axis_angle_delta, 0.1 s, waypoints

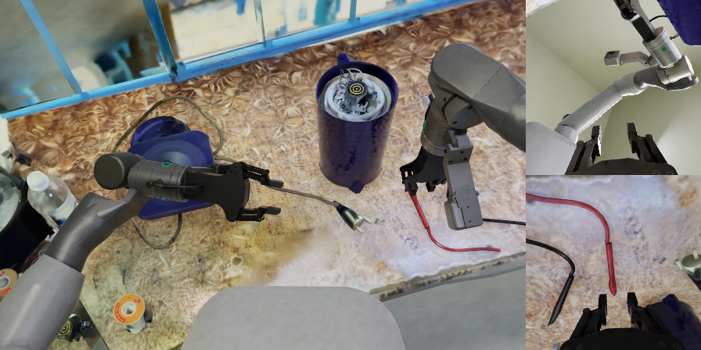R 481 -170 74, 5 3 -100, -27 96 2, 25. L 382 70 194, -17 -98 6, 76 -9 64, 33. Camera -4 -9 845, 54 13 -83, 9 -99 -9

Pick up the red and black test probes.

right position: 0.1 -0.1 -0.5; rotation: -0.82 -0.21 0.53 1.7; gripper: 2.4
left position: 0.2 -0.4 -0.6; rotation: -0.41 -0.79 -0.46 2.2; gripper: 3.3
